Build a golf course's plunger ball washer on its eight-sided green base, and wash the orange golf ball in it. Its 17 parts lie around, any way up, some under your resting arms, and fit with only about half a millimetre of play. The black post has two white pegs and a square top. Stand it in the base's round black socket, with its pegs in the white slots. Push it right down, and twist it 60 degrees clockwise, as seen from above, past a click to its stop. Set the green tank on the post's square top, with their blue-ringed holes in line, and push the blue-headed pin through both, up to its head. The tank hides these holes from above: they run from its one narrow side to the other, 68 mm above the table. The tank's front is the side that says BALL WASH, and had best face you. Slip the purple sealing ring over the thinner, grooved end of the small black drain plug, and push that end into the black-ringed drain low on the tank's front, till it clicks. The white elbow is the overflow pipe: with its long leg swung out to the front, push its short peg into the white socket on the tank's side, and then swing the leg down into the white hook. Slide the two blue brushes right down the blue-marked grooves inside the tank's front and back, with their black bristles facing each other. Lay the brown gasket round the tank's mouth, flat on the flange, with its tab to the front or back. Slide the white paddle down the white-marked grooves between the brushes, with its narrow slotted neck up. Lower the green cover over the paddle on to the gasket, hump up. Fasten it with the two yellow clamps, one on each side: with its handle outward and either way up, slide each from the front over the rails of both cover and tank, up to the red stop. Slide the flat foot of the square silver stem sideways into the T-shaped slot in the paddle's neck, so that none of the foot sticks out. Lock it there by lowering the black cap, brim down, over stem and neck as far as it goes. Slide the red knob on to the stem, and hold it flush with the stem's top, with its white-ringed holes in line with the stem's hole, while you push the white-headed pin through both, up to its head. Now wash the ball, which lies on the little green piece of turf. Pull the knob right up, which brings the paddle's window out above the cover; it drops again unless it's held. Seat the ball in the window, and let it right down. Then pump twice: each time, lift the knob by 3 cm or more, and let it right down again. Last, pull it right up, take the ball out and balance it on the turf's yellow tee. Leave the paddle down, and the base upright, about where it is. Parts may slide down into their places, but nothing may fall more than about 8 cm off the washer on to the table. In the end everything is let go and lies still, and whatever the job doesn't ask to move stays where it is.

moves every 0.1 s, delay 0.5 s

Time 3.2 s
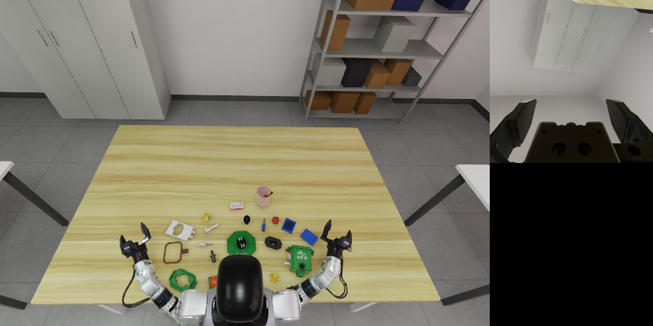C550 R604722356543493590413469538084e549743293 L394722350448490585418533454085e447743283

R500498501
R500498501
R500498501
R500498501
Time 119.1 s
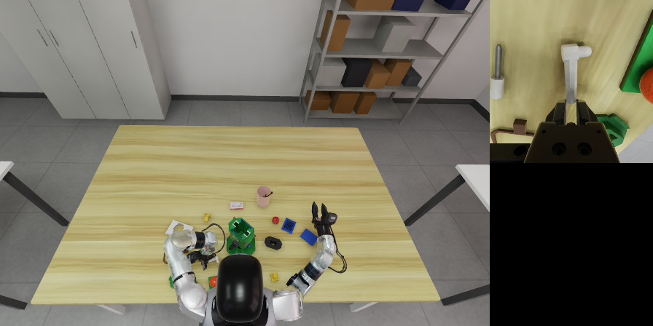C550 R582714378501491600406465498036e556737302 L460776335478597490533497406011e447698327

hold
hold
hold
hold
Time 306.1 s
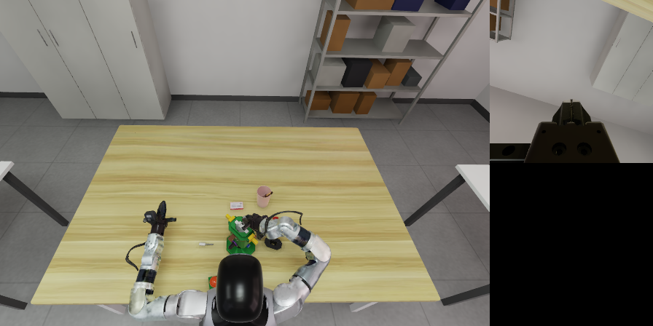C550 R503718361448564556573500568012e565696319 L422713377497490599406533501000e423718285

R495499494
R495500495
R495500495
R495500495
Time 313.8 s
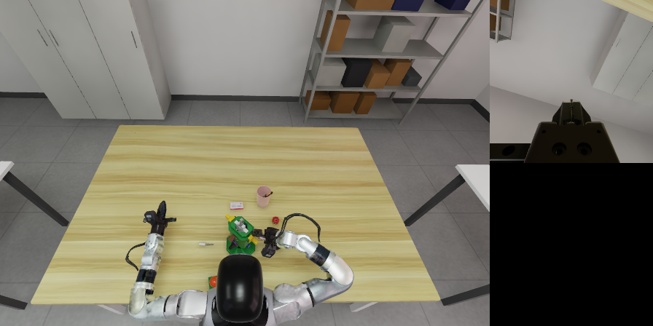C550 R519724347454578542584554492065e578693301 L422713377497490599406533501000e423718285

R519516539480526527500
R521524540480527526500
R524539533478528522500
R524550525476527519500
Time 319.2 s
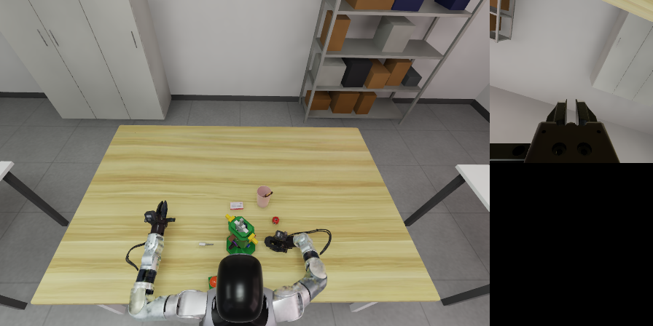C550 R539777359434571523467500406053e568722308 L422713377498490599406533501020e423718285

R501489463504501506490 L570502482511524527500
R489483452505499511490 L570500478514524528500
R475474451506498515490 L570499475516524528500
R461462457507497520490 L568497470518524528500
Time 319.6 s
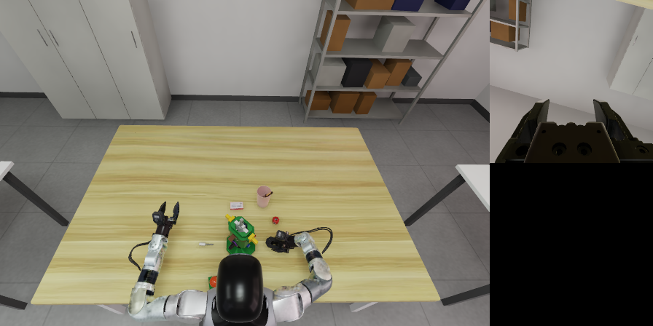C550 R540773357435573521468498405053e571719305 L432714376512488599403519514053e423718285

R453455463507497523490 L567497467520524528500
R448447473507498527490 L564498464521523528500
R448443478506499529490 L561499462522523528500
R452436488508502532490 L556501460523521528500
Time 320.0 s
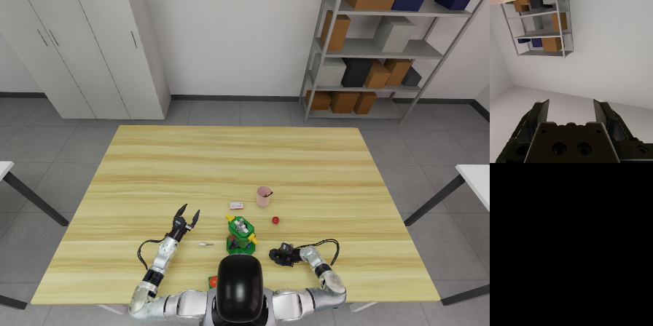C550 R542772340432570521466495406053e578714293 L455714370543484589410485541054e423718285

R458432494510504534490 L553501460525520528500e502500509
R469428505513507536490 L547502461526517527500e502500510
R477424512516509538490 L542502463527515527500
R491427518518513537490e494527489 L533501468526511524500
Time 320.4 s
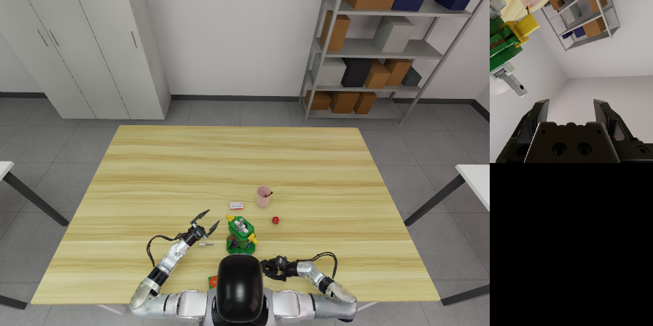C550 R527759326416550521471491405053e581707284 L477712360571485569435447555054e423718288

R501431521519516537490e490534489 L527500474524508520500
R510442526519519534490 L517500483517504513500
R513450527518521533490 L511500489511502509500
R511468525512519527490 L505501495504500504500
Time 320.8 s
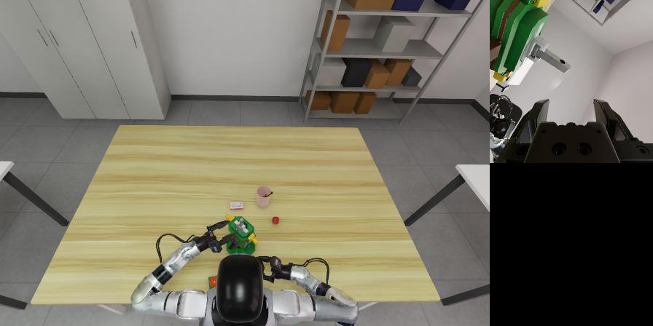C550 R513738324405512529469490405053e581709281 L495711347588493547470415544054e424717291

R506479521508517521490 L502501498
R501489515503511513490 L501502499
R498494509501507509490 L501502499
R499497504500503504490 L501502500
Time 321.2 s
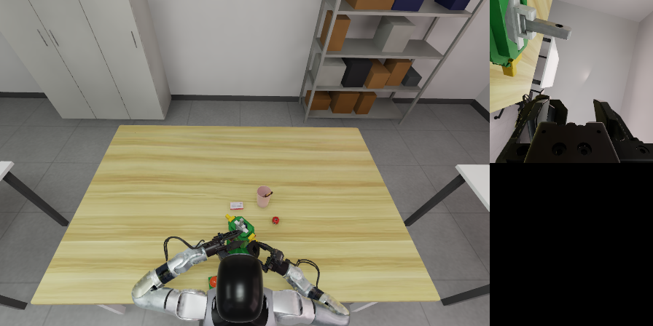C550 R512716332418464545454493411053e577721279 L503710339592502538493402521054e424715294

L501502500
R501498498
R501498498
R501498498
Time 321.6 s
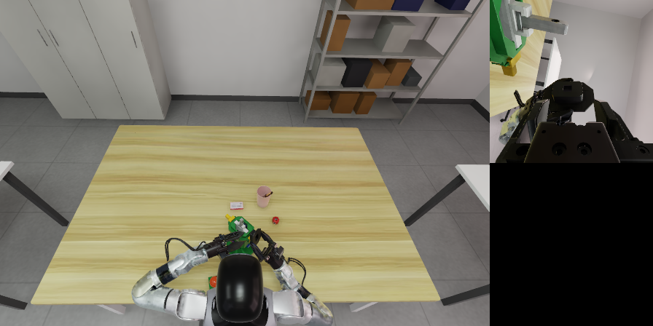C550 R514709340439443555441487420053e569732280 L504710338592503538496402518054e424715295

R501498498
R500498498
R500498499
hold
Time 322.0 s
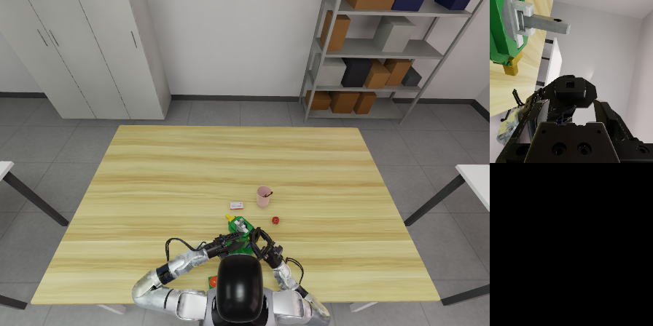C550 R514710341441442556440485422053e567734281 L504711338592504538496402519054e424715295

hold
hold
hold
hold
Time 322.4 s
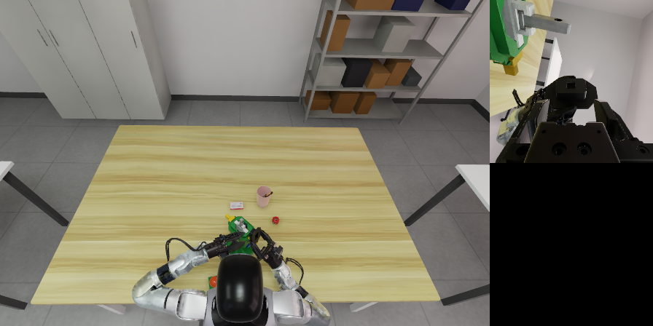C550 R514709341442441556440485422053e567734281 L504711338592504538496402519054e424716295

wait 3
L506500502
L512501505
L510502504
L509504504499501501500
L509504504
L511502504
L507503503
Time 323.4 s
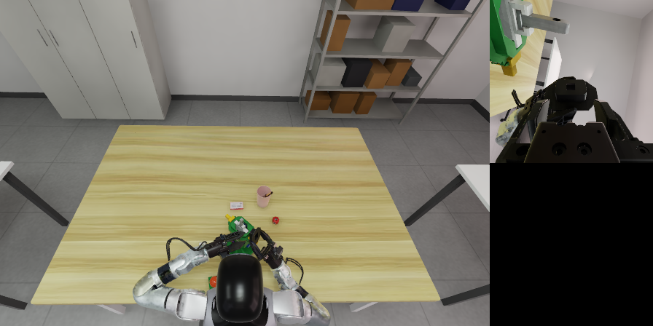C550 R514709341442441556440486422053e567734281 L505710338592503538496402518054e425716296

L506502503
L506501503
L508501503500500499500
L507501503
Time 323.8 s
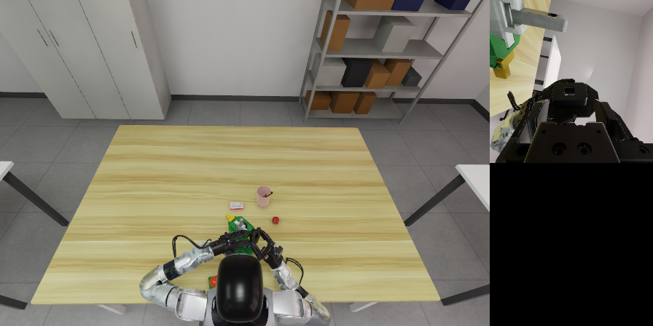C550 R514709341442441556440486422053e567734281 L509710340593503537496402519054e427719301

L505501502500500500460
L502500501500499501460
L500501500500500500460
L500500499500500500460
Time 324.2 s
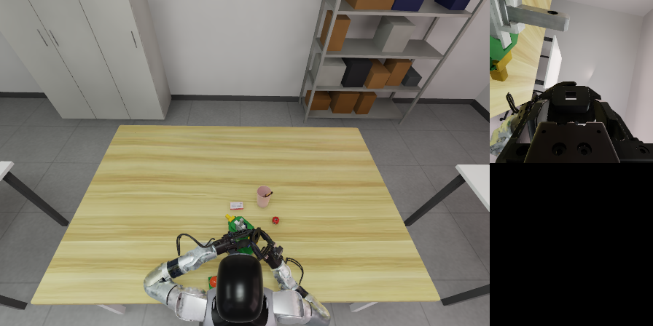C550 R514709341442441556440486422053e567734281 L512711341593503537496402519054e430721303

L500500499500500500460
hold
hold
hold
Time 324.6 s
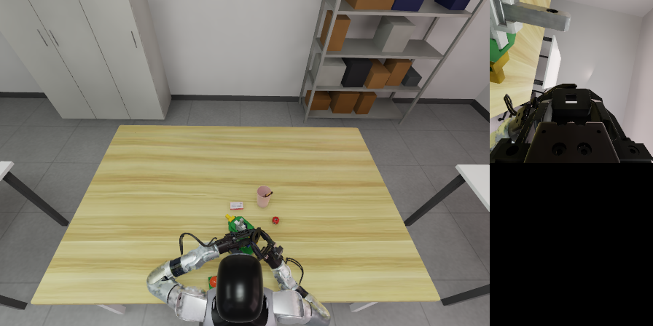C550 R514709341442441556440486422053e567734281 L513711341593503537495402519044e431722305

hold
R500500500500500500514
R500500500500500500511
R500500500500500500509
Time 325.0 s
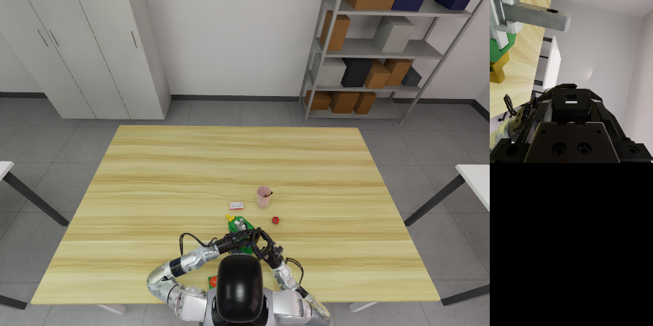C550 R514709341442441556440485422053e567734281 L513711341593503537495402519044e431722305

hold
hold
hold
hold
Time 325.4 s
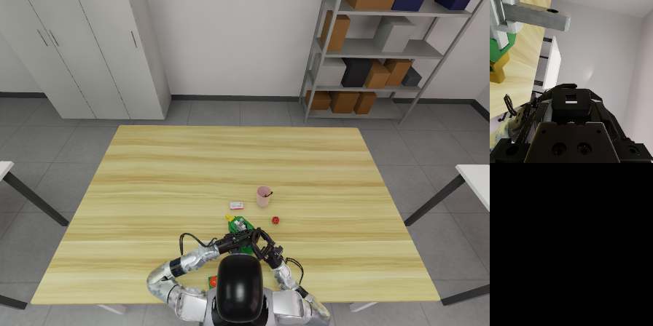C550 R514709341442441556440486422058e567734281 L513711341593503538495402519044e431722305

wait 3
R502502498
R503504497
R507508494
R510511492
R514515488
R516516486
R519512503500505499500
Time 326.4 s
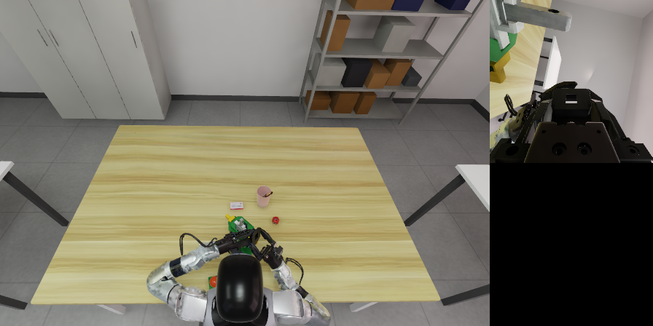C550 R514709340441441555440486421063e567734280 L513711341593503538495402520044e431722305

R521506521500510498500
R529502540499516496500 L500499502503501502490
R537501549497520495500 L500498503506502503490
R544501553494522494500 L500496506512504508490
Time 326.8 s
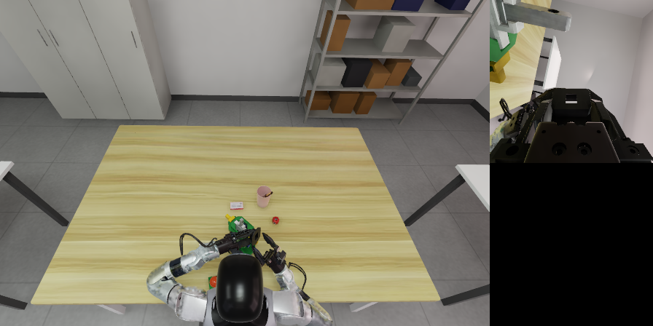C550 R517713337441441555440486421063e568733277 L513711341593503538495402520044e431722305

R548500553493522494500 L500494508516505513490
R553498550491522494500 L499490508521508520490
R556497547490522494500 L498488507522509524490
R560495542488521495500 L495486505524510527490
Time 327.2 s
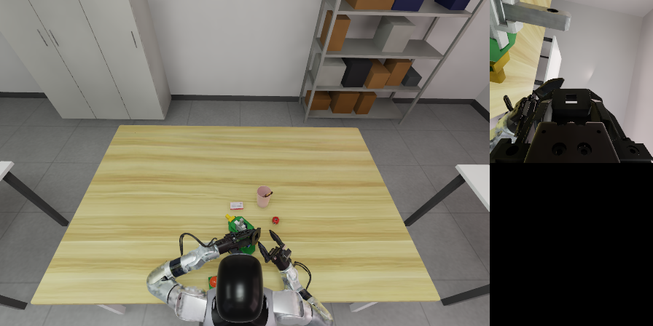C550 R525714344446442561431489429063e569732279 L513711341593503537496402518044e431721305

R562494539487520497500 L492485503524509527490
R564494533485520500500 L489485503525507527490
R564494528484519503500 L488486503525505526490
R560495520483517506500 L487490506527503524490
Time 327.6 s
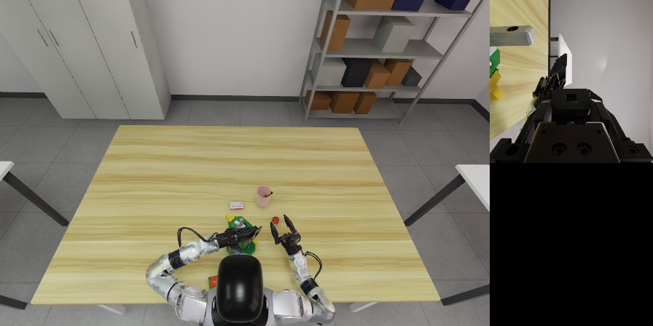C550 R540714361459452577415490448063e572729285 L514708343594512531514401497044e431714309

R557497514484516509500e507483498 L486493510529502524490
R546499507486513511500e505488496 L486499518530500523490
R538501504488511511500 L486503523531498523490
R526499501492507509500 L485514531530496523490
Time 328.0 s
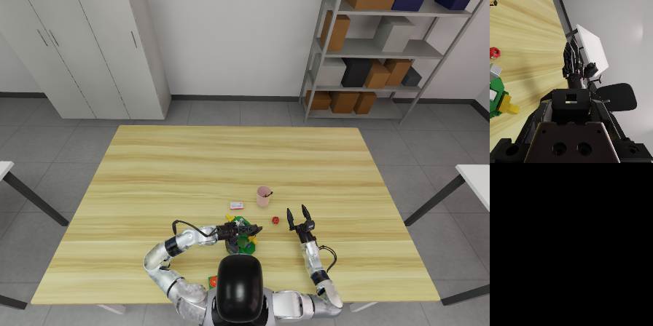C550 R559713374475468591406487470063e576721288 L512702343590534527543417463044e431702314

R519498500495505507500 L486519534530496524490
R513497500498504504500 L489520530523497519490
R510495500500503501500 L491518525517497515490
R508494500 L493513518510497510490
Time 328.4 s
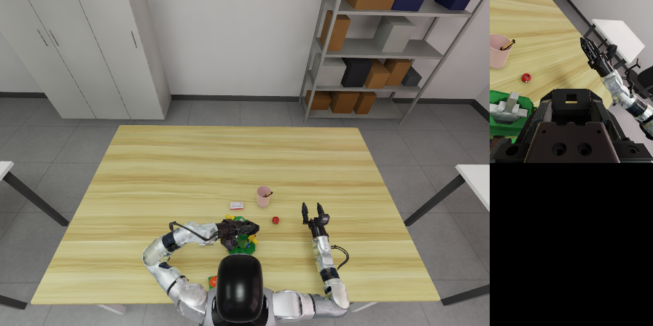C550 R576715378493486599404473489063e579715287 L508700346580547538560450437044e433695316

R507493500 L495509513507497507490
R507493500 L497504508504498503490
R507493500 L498501505
R506495500 L499498504
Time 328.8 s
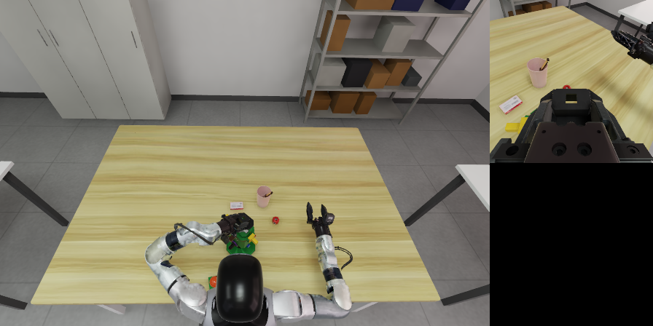C550 R580716378497493600406465495063e580714287 L504706355566551555569488429044e434696317

R504498500 L500497503
R502499500 L499497503
L499497503
L499497503
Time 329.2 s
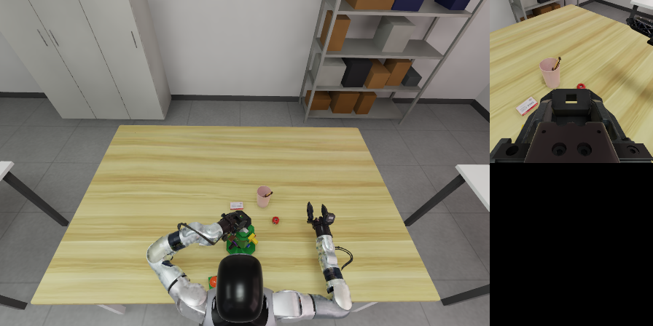C550 R580715378498493600406465495063e580713287 L502710358560552560571499430044e435697318

L500497502
L500498501
hold
hold
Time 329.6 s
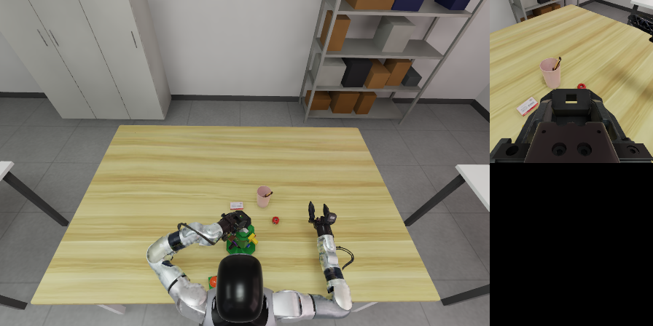C550 R582715378499492600406466497063e580713287 L502710358560552560571499430044e435697318

hold
hold
hold
hold
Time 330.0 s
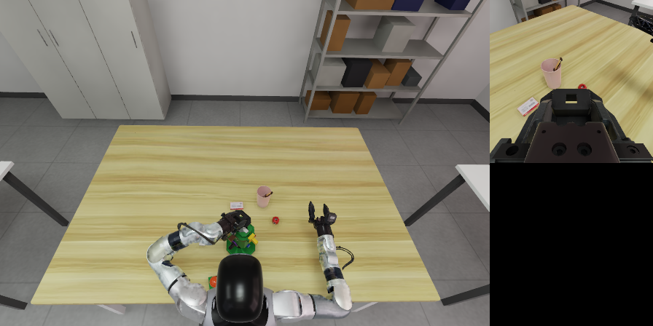C550 R582715378499492600406466497063e580713287 L502710359560552561572499430044e435697318

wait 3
L500503500
L500506500
L500506500
L500508499
L501509499
L501509499
L501509499500501500490
L500511499
L500510499
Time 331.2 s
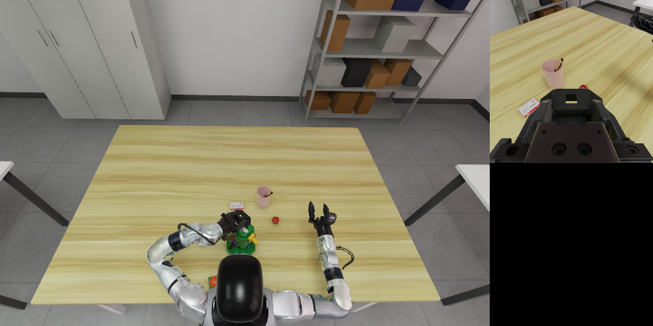C550 R582715378499492600406466497063e580713287 L502710359560551562572500430044e434698318

L500506499
L500504499
L500506499
L500508499
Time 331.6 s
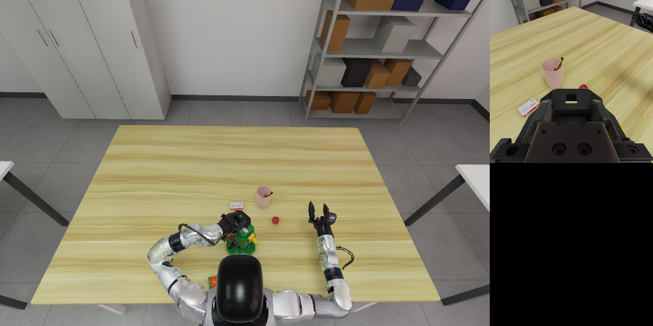C550 R582715378499492600406466497063e580713287 L502713359560551562572500431044e434699318

L500510499
L501510498
L500511498
L501511499
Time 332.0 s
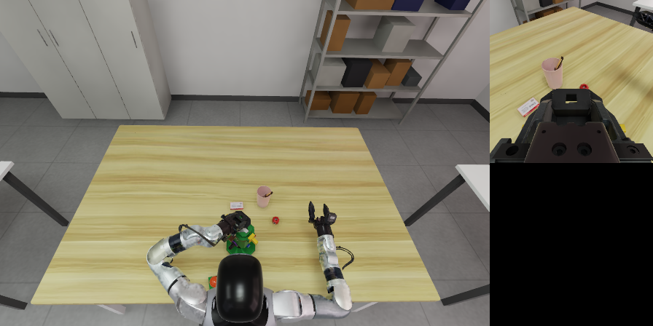C550 R582715378499492600406466497063e580713287 L502713360560550562572500430044e434700317

L500509499
L500509499
L500511499
L500509499
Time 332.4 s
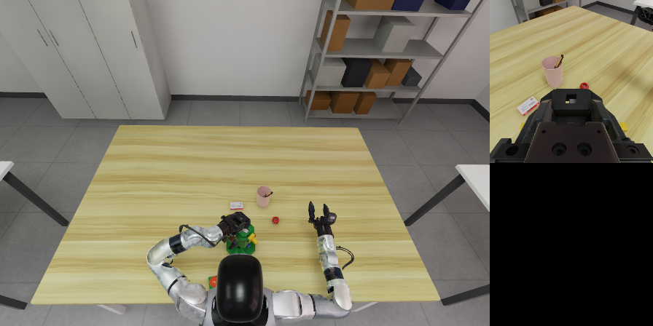C550 R582715378499492600406466497063e580713287 L502715360560550562572500431044e434702317

L500510499
L500510498
L500510498
L500510498
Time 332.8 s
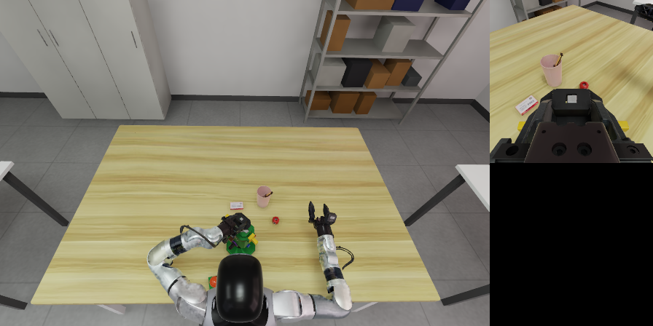C550 R582715378499492600406466497063e580713287 L502718360560550562572500430044e434703317

L500511499
L500510499
L501509499
L500511498
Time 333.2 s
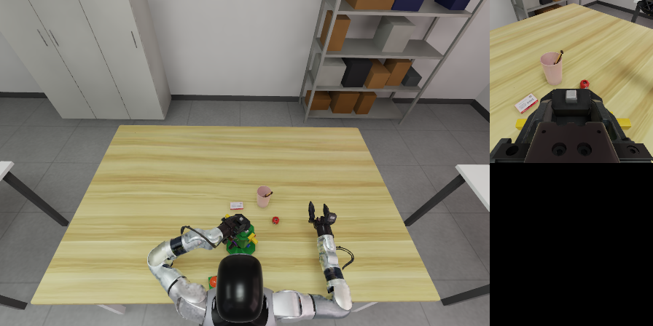C550 R582715378499492600406466497063e580713287 L502720360560550562572500430044e434705316

L500510498
L500510498
L500513498
L500513497
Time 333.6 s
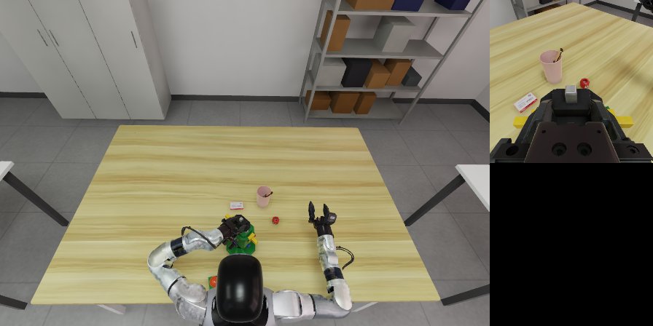C550 R582715378499492600406466497063e580713287 L502722360560550562572500430044e433706316

L499514497
L500511498
L500510498
L500507498
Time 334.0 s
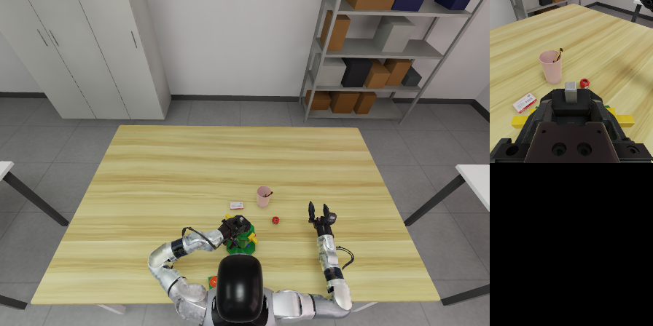C550 R582715378499492600406466497063e580713287 L502723360561549562572500430044e433707316

L500504498
L500505498
L500505498
L500504498
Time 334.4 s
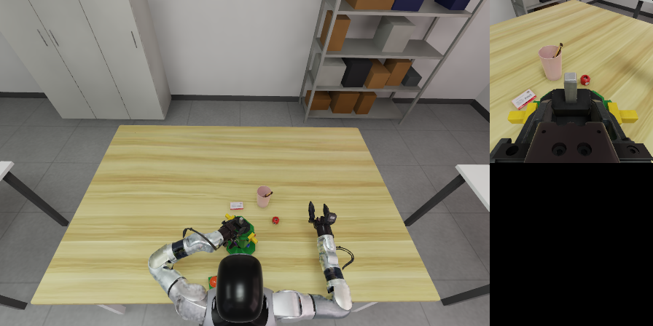C550 R582715378499492600406466497063e580713287 L502727360560550562572500431044e433709315

L500504498
L500503498
L499503499
L499503499
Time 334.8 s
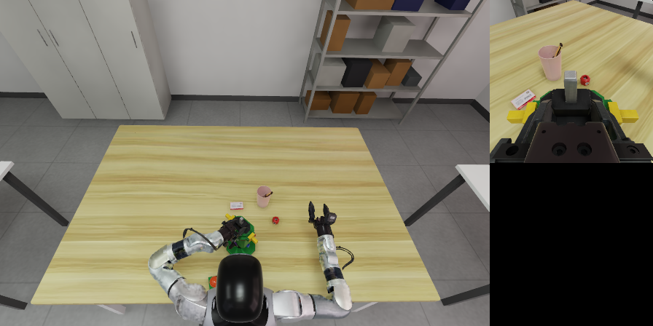C550 R582715378499492600406466497063e580713287 L502727360561550562572500430044e433709315

L499503499
L499503499
L499502499500500501514
L500502499500500501506
hold
L501497501
L500497501
L500497501
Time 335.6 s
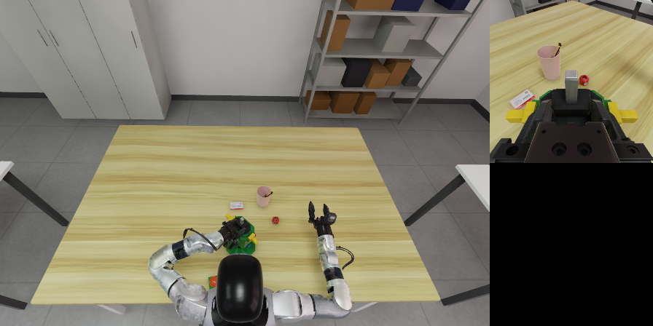C550 R582715378499492600406466497063e580713287 L502727359561550562572499430044e433709315

L500498501
L500498501
L500498501
L500498501
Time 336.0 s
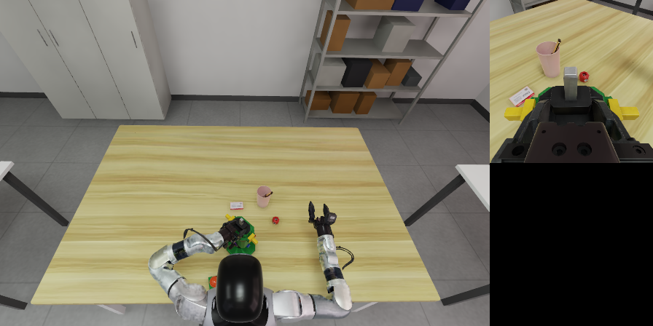C550 R582715378499492600406466497063e580713287 L502728359560551561571500430049e433710315

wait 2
R500502501499500498483 L498497499
R500504502499500496483 L497496497
R501512504498500491490 L493493491
R501520506496500487500 L491491487
R499530509492499481500 L491488483494497492500
R496538510488497477500 L493486482489494485500
R492545509483494474500 L494485484482488477500
R490549507480492473500 L494484488478484473500
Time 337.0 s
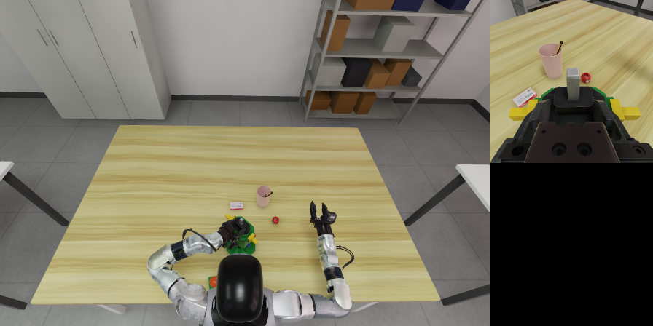C550 R582715379499492600405468497047e580713287 L501727359560551562572501430049e432709314

R485555505479491476500 L491486494475481471500
R483559504479490479500 L487487499475480472500
R477563502480491488500 L483488506475479472500
R472566501481492494500 L481488510475479472500
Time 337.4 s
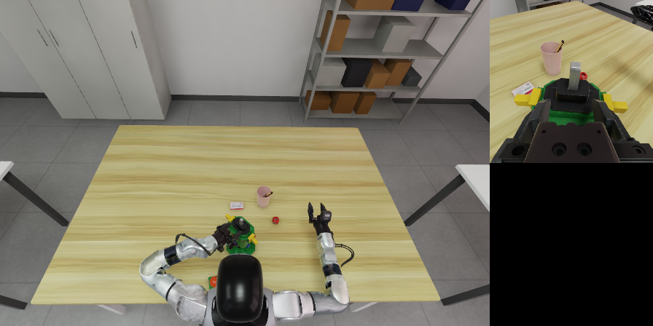C550 R581722382496500600401490496046e579714291 L497724354561549562575489435049e428707309

R465564499483493500500 L478487517476478470500e497506490
R464559499485493501500 L476485522477478469500e498508492
R459555496485493503500 L473481528481478466500
R456551495486493504500 L470478532484479465500
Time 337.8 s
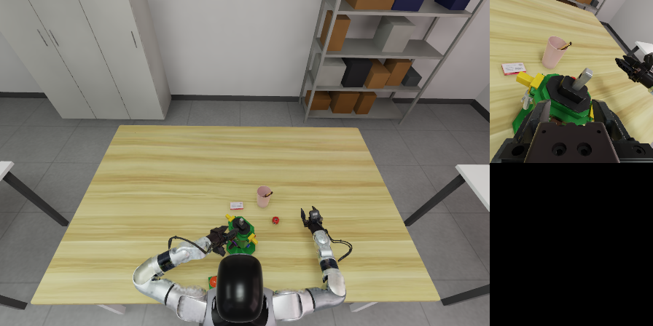C550 R575738385487523596402514484046e577715296 L493720352562547563577449462049e425707303

R465537494489494503500 L468476535488479463500
R474526495492495502500 L466473537490480462500
R482517496495496501500 L462474536493480461500
R481515496496496502500 L459474535495481461500
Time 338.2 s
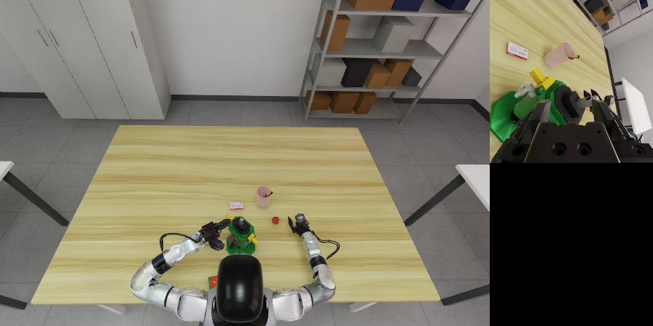C550 R563758385479540589404509473046e572721301 L485716358561543567559419498049e423709299

R488510497497497501500 L456476531497481461500
R492506499 L455478528498482461500
R494503499 L454482523499483460500
R494503499 L453487520498484460500
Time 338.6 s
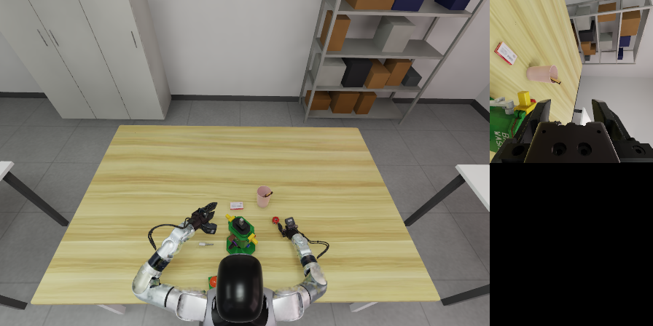C550 R553769384472548583405502467046e567726304 L474708370558527577518404521049e424712299

R494503499 L453493515497485459500
R495503499 L454497511497485460500
R496502499 L456505505497487459500
R498501499 L458509502496488459500
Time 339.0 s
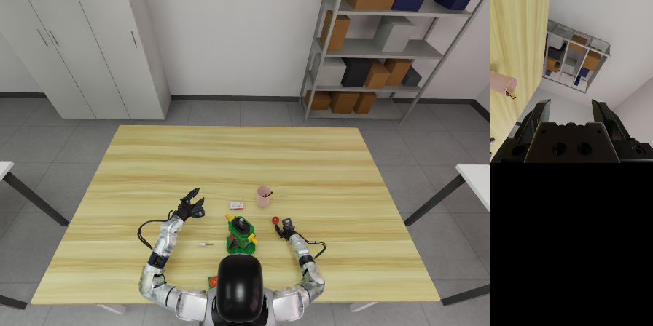C550 R550772383470550581406500466046e566727305 L459701381546506588467408523049e427718301

R498501500 L461515497496490458500
L464518494495492459500
L470522488495494458500
L473522484496495458500
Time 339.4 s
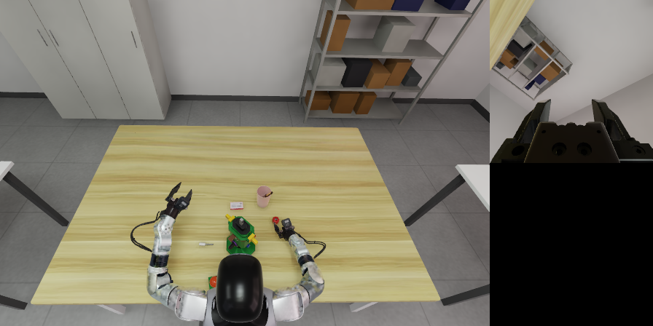C550 R549772383469550581406500465046e566727305 L443699386527491596425436515049e431724302

L482520482497498464500
L487514482499499471500
L494509485500501479500
L498506488501501483500
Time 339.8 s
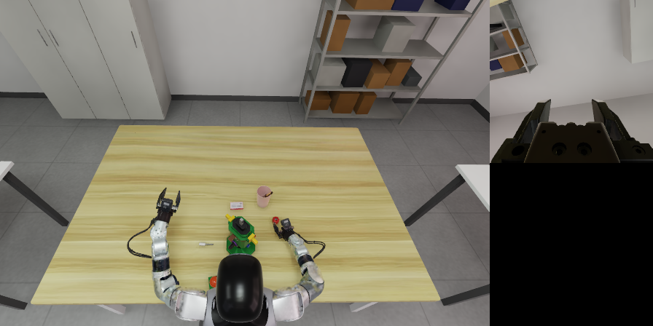C550 R549772383469550581407499464046e565727305 L429706385508488599402481505049e435730300

L502502493501502490500
L505500497501502496500
L506499500
L506499501
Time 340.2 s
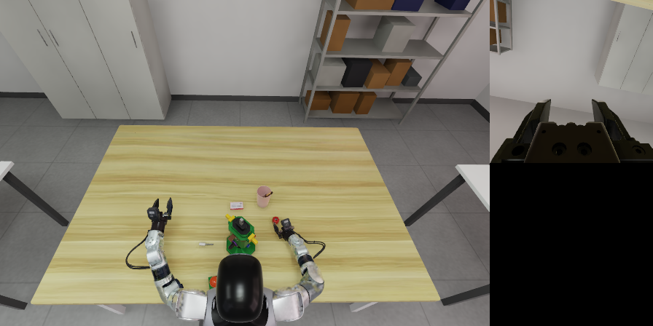C550 R549773383469551581407499464046e565727306 L421713379497491600403523499049e439735297

L506499501
L506499501
L506499501
L505499501
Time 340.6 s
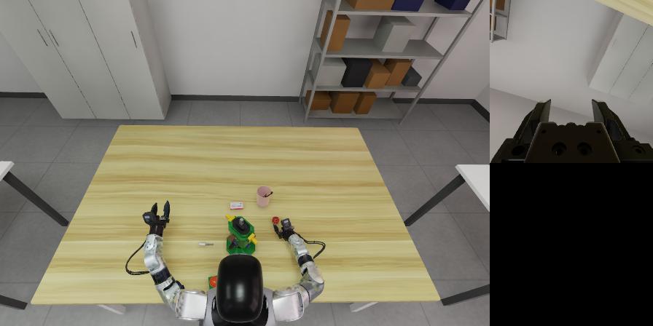C550 R549773383469551581407499464046e565727306 L420714377495491599406534498049e440737296

L503499500
hold
hold
hold
hold
